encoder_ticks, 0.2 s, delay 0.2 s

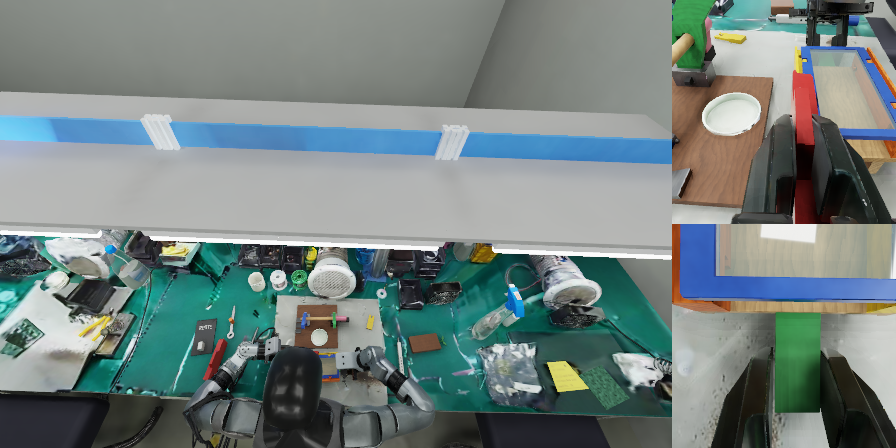R joints -32 -63 42 -22 8 24 58, 186 -107 14, -6 50 -87, 99 13 0, 20. L joints -15 60 -28 -5 -40 -12 -56, 208 67 79, 13 -96 -25, -99 -13 -1, 8. Camera -48 -66 1090, 64 3 -76, 7 -100 2
1680,1337,2525,1794,2136,2320,2705,20,1876,2729,1734,1989,1595,1910,1416,8

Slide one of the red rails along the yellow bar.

1680,1337,2525,1794,2136,2320,2705,0,1868,2718,1722,1979,1605,1927,1434,0
